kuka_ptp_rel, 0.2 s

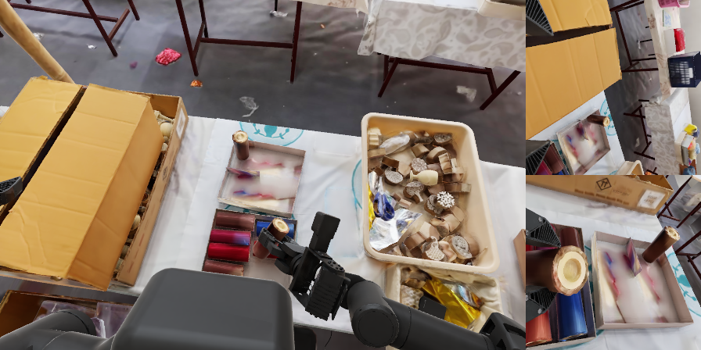R joints -31 -65 70 -149 -105 -3 -53, 313 -37 149, 51 50 -70, 10 -84 -53, 44. L joints 64 49 120 -135 84 76 -42, 266 435 446, 75 -32 -58, -39 -92 1, 108. Camera 99 -52 923, 44 9 -89, 20 -98 0

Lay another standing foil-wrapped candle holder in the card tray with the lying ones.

R: PTP_REL {A1 3.44, A2 0.38, A3 0.52, A4 -2.36, A5 -1.64, A6 -6.15, A7 -4.29}
R: GRIP(26.4)
